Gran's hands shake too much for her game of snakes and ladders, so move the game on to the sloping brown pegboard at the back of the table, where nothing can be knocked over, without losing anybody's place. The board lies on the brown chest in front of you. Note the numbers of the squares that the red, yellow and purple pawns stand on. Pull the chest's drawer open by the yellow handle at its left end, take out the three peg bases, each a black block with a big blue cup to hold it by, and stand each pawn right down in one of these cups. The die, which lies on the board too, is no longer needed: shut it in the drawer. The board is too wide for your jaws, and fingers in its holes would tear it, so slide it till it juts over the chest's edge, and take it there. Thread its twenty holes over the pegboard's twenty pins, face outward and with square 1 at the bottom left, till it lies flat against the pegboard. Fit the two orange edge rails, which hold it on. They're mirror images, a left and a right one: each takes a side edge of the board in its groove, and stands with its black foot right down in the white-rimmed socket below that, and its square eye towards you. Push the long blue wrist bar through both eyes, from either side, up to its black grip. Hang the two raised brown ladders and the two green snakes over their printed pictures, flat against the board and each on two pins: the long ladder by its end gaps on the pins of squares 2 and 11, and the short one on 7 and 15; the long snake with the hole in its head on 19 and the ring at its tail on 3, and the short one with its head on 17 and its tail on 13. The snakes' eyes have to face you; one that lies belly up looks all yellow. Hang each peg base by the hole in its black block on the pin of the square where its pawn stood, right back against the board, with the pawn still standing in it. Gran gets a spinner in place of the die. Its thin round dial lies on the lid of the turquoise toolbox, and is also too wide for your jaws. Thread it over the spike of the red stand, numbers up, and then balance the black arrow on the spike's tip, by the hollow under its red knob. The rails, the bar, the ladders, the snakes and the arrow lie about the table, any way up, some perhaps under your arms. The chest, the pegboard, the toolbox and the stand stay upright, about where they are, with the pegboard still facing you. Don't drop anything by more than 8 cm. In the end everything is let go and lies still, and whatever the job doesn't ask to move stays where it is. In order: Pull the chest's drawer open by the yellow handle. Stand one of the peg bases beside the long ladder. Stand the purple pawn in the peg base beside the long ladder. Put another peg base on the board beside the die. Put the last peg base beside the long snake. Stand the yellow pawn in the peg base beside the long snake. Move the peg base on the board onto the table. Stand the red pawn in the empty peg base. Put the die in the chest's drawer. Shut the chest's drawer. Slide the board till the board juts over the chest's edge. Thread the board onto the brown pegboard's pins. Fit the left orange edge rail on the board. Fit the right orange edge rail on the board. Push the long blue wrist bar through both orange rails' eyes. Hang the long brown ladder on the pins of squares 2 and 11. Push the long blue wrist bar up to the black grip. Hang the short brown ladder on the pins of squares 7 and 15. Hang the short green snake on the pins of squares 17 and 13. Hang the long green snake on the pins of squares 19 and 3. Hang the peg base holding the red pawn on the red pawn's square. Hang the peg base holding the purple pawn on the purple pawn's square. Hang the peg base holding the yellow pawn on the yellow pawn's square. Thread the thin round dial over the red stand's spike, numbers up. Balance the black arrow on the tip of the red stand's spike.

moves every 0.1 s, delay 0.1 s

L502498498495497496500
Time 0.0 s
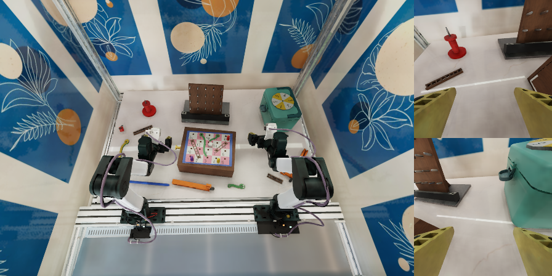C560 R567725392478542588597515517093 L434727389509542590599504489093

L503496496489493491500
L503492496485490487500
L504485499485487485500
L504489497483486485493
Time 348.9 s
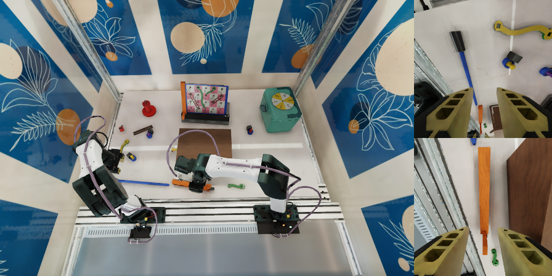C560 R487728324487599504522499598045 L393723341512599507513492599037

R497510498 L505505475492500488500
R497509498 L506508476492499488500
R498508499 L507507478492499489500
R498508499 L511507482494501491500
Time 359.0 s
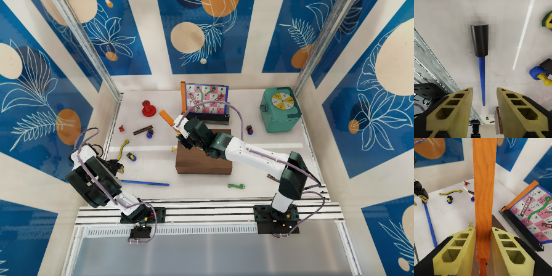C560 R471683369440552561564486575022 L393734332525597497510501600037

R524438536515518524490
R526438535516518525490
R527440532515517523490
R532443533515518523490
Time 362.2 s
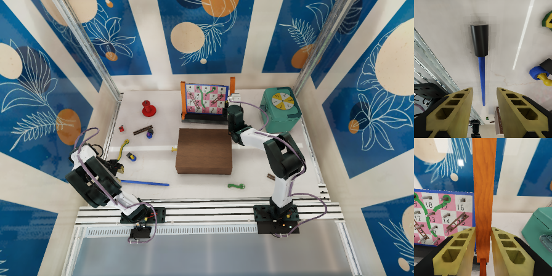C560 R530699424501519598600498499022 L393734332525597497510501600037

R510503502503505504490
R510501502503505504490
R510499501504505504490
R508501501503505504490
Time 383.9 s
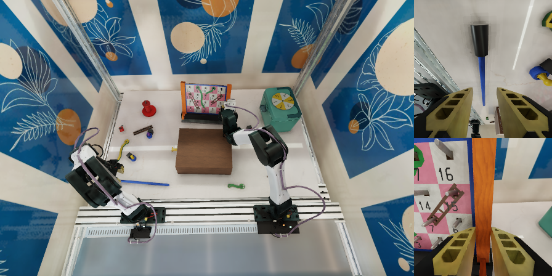C560 R527718431503522597600504496022 L393734332525597497510501600037

R501503499
R501503500
R501503500
R501503499
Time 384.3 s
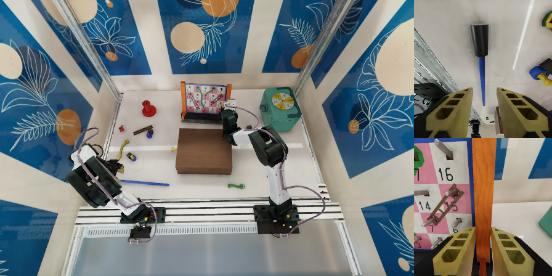C560 R527718431503522598600504496022 L393734332525597497510501600037

R501503500
R501503500
R501503500
R501503500
R501503500
R501503500
R501503500500501499514
R501503500500501499512
R501502500500500499510
R498496500
R498494501
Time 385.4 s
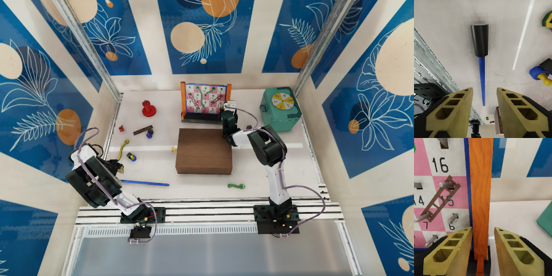C560 R528720430505523597600502494033 L393734332525597497510501600037

R497493501
R497484502503499502500
R497475502504499503500
R497469489504499503500
R496463477504499504500
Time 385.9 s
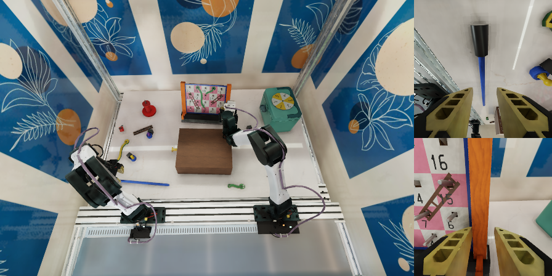C560 R528721430506523597600501494033 L393734332525597497510501600037

R497452471503498504500
R497439471504498504500
R495434473501495504519 L495507503501500502500
R493438470496491504519 L490514506503499504500
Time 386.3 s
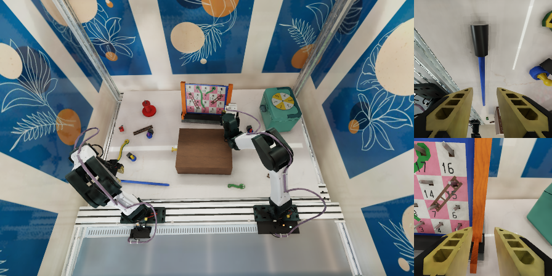C560 R529716422506525597600499494037 L393734332525597497510501600037

R493456467489487502526 L489520506503499504500
R492472464484484501517 L490525503502499503500
R490489463480481501523 L490526501
R489499461478480500515 L490526500
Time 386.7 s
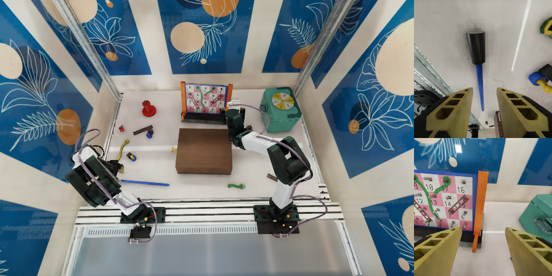C560 R530704414500533594600496501071 L391738333523597499509499600037

R490499470483484502508 L492520501
R491497471485485503507 L495518498499500500500
R492494473486486503507 L499516495498500498500
R494489474488487504500 L501517492497500497500
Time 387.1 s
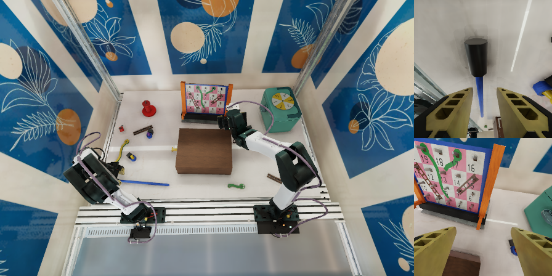C560 R528709406491551586599494515087 L390742333523597500508499600037

R494482480493490505500 L501514493497501498500
R493479483495490505500 L500510496
R492478485496491505500 L498508498
R493477486496491505500 L498507498
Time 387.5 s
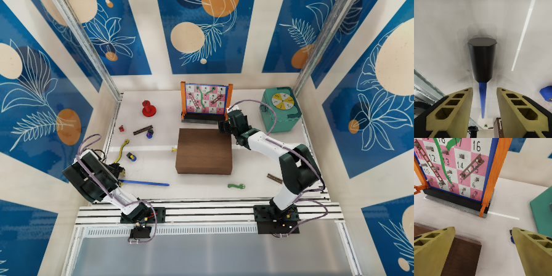C560 R529713401486561578597494522089 L391744332525597498507500600037

R493474487496491506500 L499507497
R493472488497491506500 L499507497
R492469489498491507500 L499507497
R490466492500492507500 L499507497
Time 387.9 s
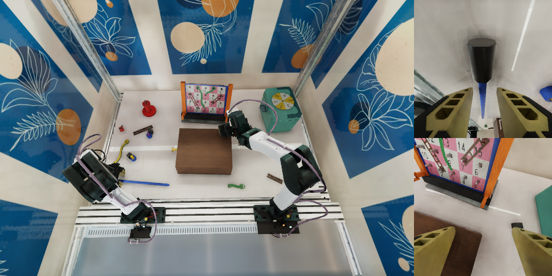C560 R529716397484567572596494526089 L391744332525597498507500600037

R490463496502494508500 L499507497
R490461499504495508500 L499506498
R490461500505496508500 L499504498
R491461501506496508500 L499502499
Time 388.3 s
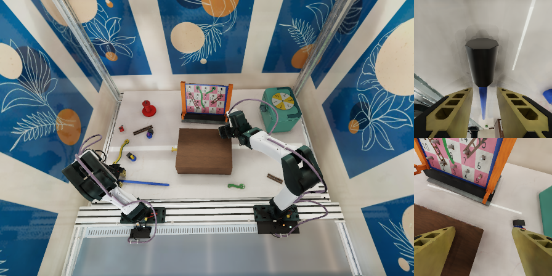C560 R529717395483571568596495529089 L391746331526597497508501600037

R491460501506496508500
R490460501506496509500
R490460501506496509500
R491461501506496509500
R491461502506497508500
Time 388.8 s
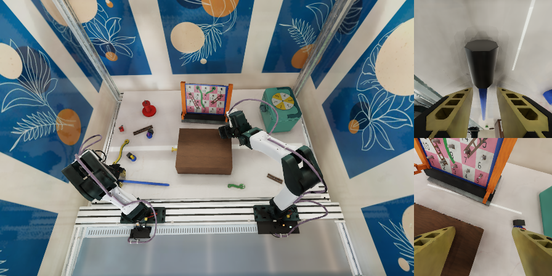C560 R529717395483571568595495530089 L391746332525597498508500600037

R491461502506497508500
R491461502506497508500
R491461502506497508500
R491461501506497508500
R500500500500500500500
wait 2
R498494500
R498491501
